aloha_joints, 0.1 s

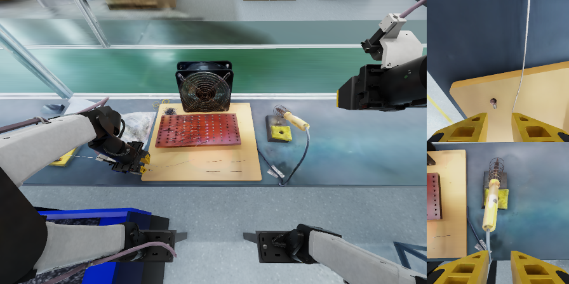R joints -13 77 99 -82 -6 -10, 281 -278 314, 51 -1 -86, -2 -100 0, 17. L joints 14 90 52 -56 12 -63, 237 253 43, -1 -22 -98, 98 -20 3, 18. Camera 45 4 550, 50 1 -87, 1 -100 -1
[0.245, 1.567, 0.913, -0.983, 0.217, -1.107, 0.19, -0.231, 1.339, 1.722, -1.430, -0.097, -0.179, 0.18]

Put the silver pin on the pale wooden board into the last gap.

[0.253, 1.554, 0.880, -0.961, 0.226, -1.125, 0.19, -0.231, 1.339, 1.722, -1.430, -0.097, -0.179, 0.19]
